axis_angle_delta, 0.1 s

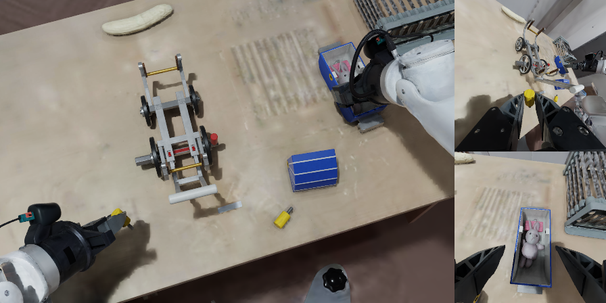R 588 -340 68, 49 10 -87, 20 -98 1, 88. L 436 138 123, 45 -66 -61, -21 -74 64, 17. Camera 175 26 1003, 35 -9 -93, -26 -97 0

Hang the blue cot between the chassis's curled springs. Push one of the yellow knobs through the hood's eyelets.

right position: 0.0 0.0 0.0; rotation: 0.48 -0.71 -0.52 0.2; gripper: 8.8
left position: 1.3 -1.3 -1.2; rotation: -0.58 0.00 0.82 8.6; gripper: 0.2
